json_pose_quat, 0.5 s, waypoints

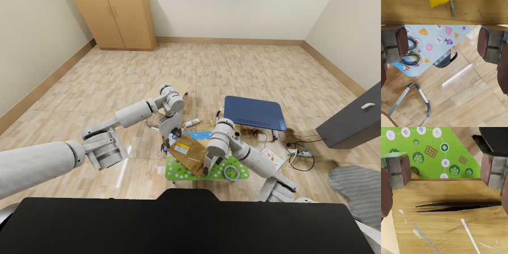R 360 -147 129, -1 -2 -100, -73 68 -1, 101. L 542 118 140, -1 2 -100, -74 67 1, 101. Base. Camera 65 -3 962, 59 0 -80, 2 -100 2
{"right": {"position": [0.360, -0.147, 0.129], "rotation": [0.008, 0.399, -0.917, 0.009], "gripper": 0.101}, "left": {"position": [0.542, 0.118, 0.140], "rotation": [0.001, -0.406, 0.914, 0.008], "gripper": 0.101}, "base": [0.000, 0.000, 0.000]}

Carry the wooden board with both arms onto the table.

{"right": {"position": [0.357, -0.140, 0.134], "rotation": [0.005, 0.389, -0.921, 0.010]}, "left": {"position": [0.543, 0.118, 0.143], "rotation": [0.001, -0.397, 0.918, 0.006]}}
